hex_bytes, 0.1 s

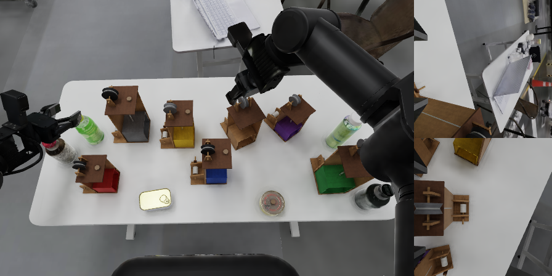R 98 633 436, -10 97 22, 90 -1 43, 84. L -427 672 413, 31 48 82, 93 0 -36, 69. Camera 875, -2 90 43, 100 2 0

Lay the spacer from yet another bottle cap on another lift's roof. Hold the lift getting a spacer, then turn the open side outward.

7FC7FA8008008008003388008008008008008005CF
